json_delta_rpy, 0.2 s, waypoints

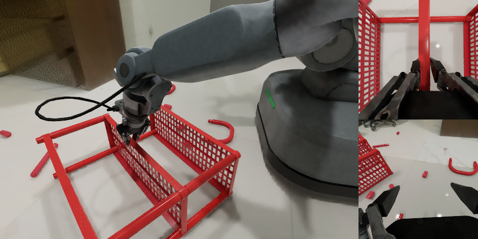R 305 -204 225, 81 12 -58, 13 -99 -2, 101. L 494 305 157, 34 -28 -90, -64 -77 0, 20. Camera 255 755 554, 16 -83 -54, -98 -18 0

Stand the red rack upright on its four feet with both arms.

{"left": {"position": {"x": 19.5, "y": 7.5, "z": 3.3}, "rotation": {"roll": -0.5, "pitch": 0.0, "yaw": 6.5}, "grip": 0.00}}
